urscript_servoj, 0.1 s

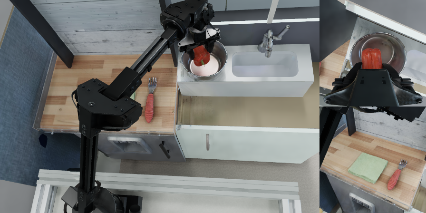R joints -30 35 -28 2 81 -53, 380 -218 107, 0 0 -100, 36 -93 0, 37. Camera -8 -248 704, 37 18 -91, 7 -98 -17
servoj([-0.5219, 0.6154, -0.4917, 0.0390, 1.4107, -0.9323])
rq_move(84)

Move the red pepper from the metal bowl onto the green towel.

servoj([-0.5150, 0.5985, -0.4837, 0.0242, 1.3972, -0.9307])
rq_move(255)
